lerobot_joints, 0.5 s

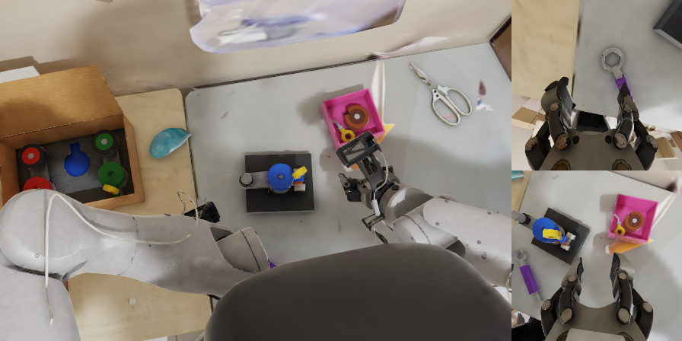R joints -58 -25 23 -118 -29 32 24, 381 -195 116, 61 26 -75, 37 -93 -2, 50. L joints 1 -79 44 -102 -108 42 36, 249 84 40, 7 8 -99, 29 -95 -6, 79. Camera 183 36 1088, 23 -4 -97, -16 -99 0
{"right_j1.pos": -57.7, "right_j2.pos": -25.1, "right_j3.pos": 23.2, "right_j4.pos": -117.9, "right_j5.pos": -28.8, "right_j6.pos": 32.0, "right_j7.pos": 24.4, "right_grip.pos": 42, "left_j1.pos": 1.2, "left_j2.pos": -78.7, "left_j3.pos": 43.8, "left_j4.pos": -101.8, "left_j5.pos": -108.0, "left_j6.pos": 42.0, "left_j7.pos": 35.8, "left_grip.pos": 66}

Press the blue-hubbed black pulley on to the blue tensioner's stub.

{"right_j1.pos": -57.7, "right_j2.pos": -25.1, "right_j3.pos": 23.2, "right_j4.pos": -117.9, "right_j5.pos": -28.8, "right_j6.pos": 32.0, "right_j7.pos": 24.4, "right_grip.pos": 42, "left_j1.pos": -9.9, "left_j2.pos": -80.2, "left_j3.pos": 58.2, "left_j4.pos": -104.0, "left_j5.pos": -82.8, "left_j6.pos": 39.3, "left_j7.pos": 9.6, "left_grip.pos": 66}
